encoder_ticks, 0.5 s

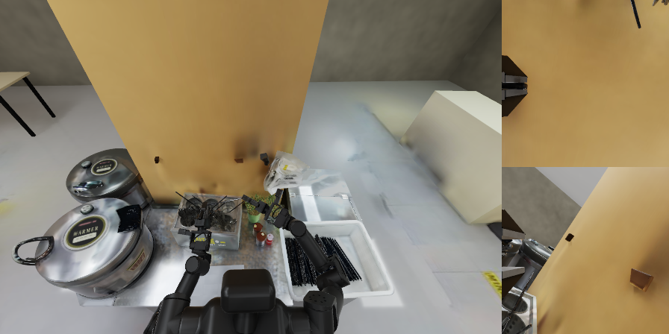R joints -39 -33 32 -102 -112 28 -7, 544 6 444, 52 85 4, 48 -25 -84, 30. L joints 0 22 -15 -118 120 -19 -7, 539 222 381, 94 -5 34, -32 29 90, 6. Camera -83 8 1317, 70 -2 -71, 0 -100 3
1608,1671,2408,883,775,2372,1969,30,2045,2299,1876,706,3415,1836,1964,6

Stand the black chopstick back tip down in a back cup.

1605,1671,2409,886,773,2377,1974,32,1964,2468,1972,676,3419,1807,2277,0
